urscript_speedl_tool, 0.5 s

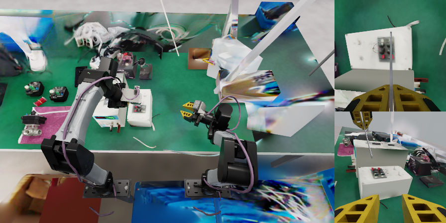R 91 702 423, -91 4 41, 40 -23 89, 24. L -165 659 434, 28 92 25, -5 28 -96, 3. Camera 895, 2 86 51, 100 -2 0

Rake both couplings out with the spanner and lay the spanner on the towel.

speedl(in_tool([-0.003, 0.027, -0.028, -0.16, -0.04, 0.02]), a=5) # right
rq_move(191) # right
speedl(in_tool([-0.044, -0.055, 0.041, -0.02, -0.79, -0.02]), a=5) # left
rq_move(255) # left
